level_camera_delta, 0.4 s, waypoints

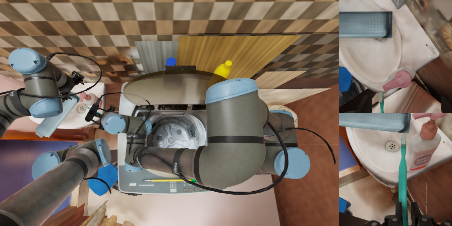R -357 744 161, -53 80 29, 42 -5 91, 15. L -464 635 268, -22 97 14, 52 0 86, 88. Camera 761, 1 97 24, 100 -1 0

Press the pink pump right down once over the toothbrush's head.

R501503501500500499485 L500500500500500500501
